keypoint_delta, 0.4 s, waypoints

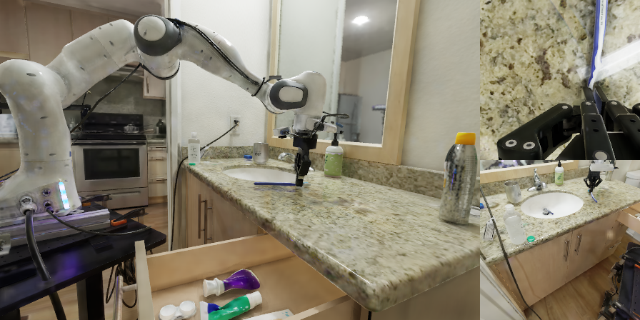R 199 173 763, -9 100 0, 4 1 100, 7. Camera 192, 0 14 99, 100 -3 0

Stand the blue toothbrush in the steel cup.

R477408520546499508541499494
